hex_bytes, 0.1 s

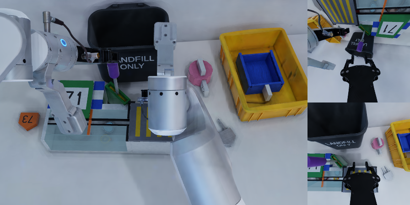R 17 643 404, -1 81 58, 100 1 1, 40. L -100 522 411, 33 77 54, -94 29 17, 38. Camera 744, 0 86 51, 100 0 0

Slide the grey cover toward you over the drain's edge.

7F07F481E7F07CB80A6DB7EF7F38077F68408D1769
